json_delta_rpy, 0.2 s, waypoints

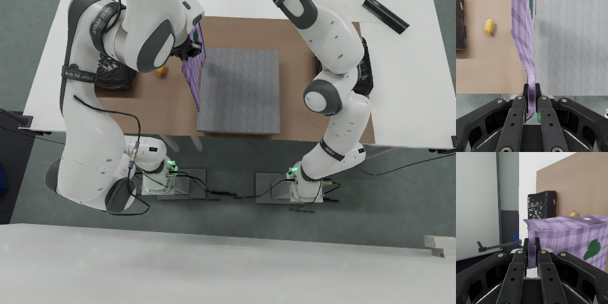R 530 168 570, 14 78 -61, 1 -62 -79, 11. L 242 173 506, 30 3 -95, 0 -100 -3, 11. Camera -221 8 1101, 25 1 -97, 5 -100 0

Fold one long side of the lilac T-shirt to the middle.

{"right": {"position": {"x": 3.1, "y": -59.9, "z": -50.0}, "rotation": {"roll": -12.0, "pitch": -0.2, "yaw": -0.2}, "grip": 0.00}, "left": {"position": {"x": 3.1, "y": -59.9, "z": -50.0}, "rotation": {"roll": -0.1, "pitch": -0.3, "yaw": 0.1}, "grip": 0.00}}
